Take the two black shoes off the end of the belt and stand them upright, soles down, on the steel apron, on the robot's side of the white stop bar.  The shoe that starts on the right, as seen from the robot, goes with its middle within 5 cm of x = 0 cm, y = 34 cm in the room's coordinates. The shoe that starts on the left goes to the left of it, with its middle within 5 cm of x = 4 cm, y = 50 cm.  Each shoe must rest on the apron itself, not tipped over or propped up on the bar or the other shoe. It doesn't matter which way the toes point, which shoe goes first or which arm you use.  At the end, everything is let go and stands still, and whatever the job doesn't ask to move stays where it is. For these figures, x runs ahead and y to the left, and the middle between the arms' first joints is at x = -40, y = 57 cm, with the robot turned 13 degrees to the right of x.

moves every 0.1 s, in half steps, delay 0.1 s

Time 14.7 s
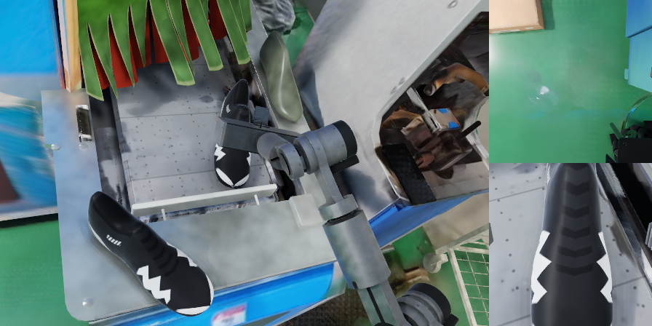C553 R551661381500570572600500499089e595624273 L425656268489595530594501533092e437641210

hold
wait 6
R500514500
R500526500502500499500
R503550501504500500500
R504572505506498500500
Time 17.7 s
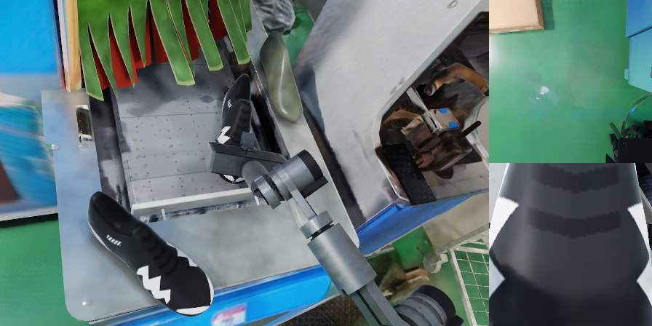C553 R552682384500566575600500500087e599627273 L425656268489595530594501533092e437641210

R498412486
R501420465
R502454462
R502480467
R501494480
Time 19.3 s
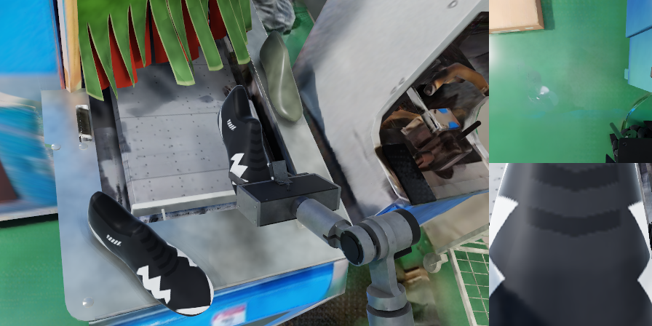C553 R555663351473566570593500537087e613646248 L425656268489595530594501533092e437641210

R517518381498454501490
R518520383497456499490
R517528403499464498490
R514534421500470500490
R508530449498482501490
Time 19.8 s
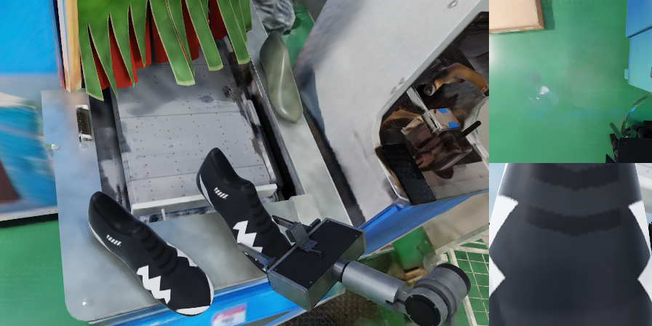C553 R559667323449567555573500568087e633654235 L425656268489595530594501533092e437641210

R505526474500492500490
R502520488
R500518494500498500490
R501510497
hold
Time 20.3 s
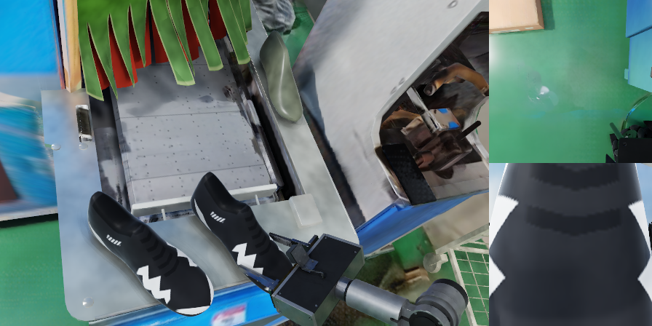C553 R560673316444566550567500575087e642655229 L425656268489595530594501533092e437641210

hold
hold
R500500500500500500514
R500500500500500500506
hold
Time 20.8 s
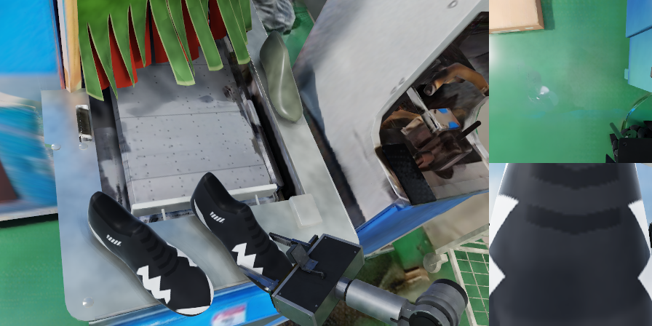C553 R560673316444566550566500575091e642655229 L425656268489595530594501533092e437641210

hold
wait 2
R500490500
R501480497
R505458496
R509442496
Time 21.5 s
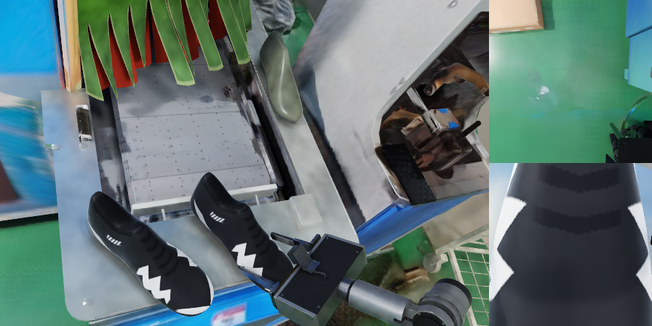C553 R560670315444567549566500575092e642654230 L425656268489595530594501533092e437641210

R520422492
R531408485
R537422485
R541438484
R532462489
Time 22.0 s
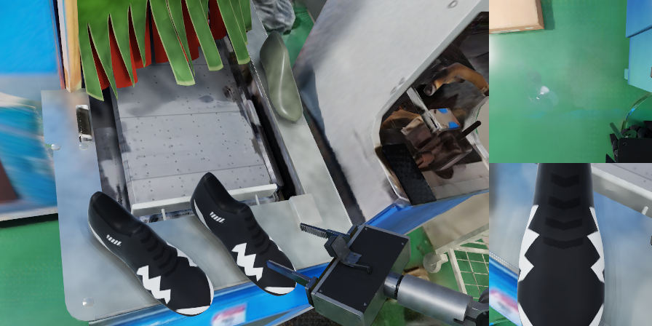C553 R568650312444567549566500575092e638654240 L425656268489595530594501533092e437641210

R521482494
R509492496
hold
hold
hold
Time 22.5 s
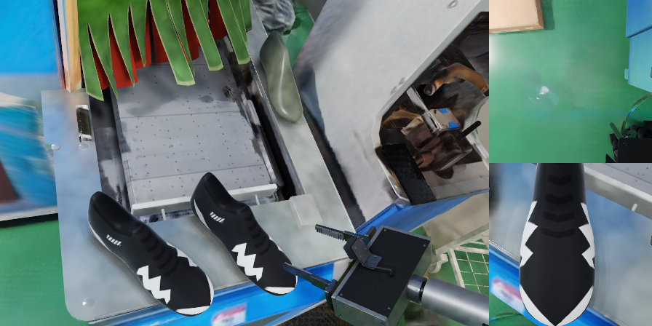C553 R571646310444567549566500575092e638653243 L425656268489595530594501533092e437641210

hold
hold
hold
hold
hold
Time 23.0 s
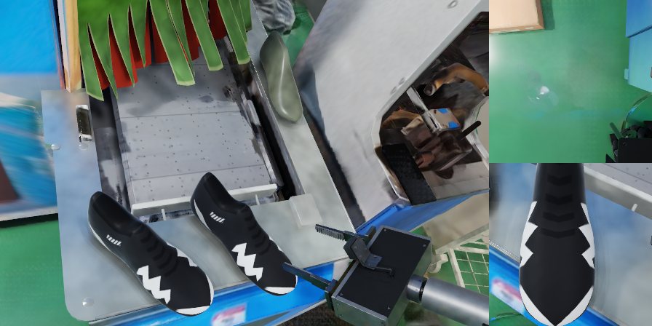C553 R571646310444567549566500575092e638653243 L425656268489595530594501533092e437641210

hold
hold
hold
hold
hold
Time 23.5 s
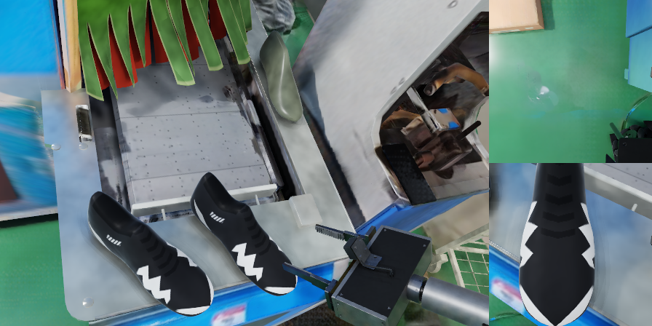C553 R571646310444567549566500575092e638653243 L425656268489595530594501533092e437641210

done
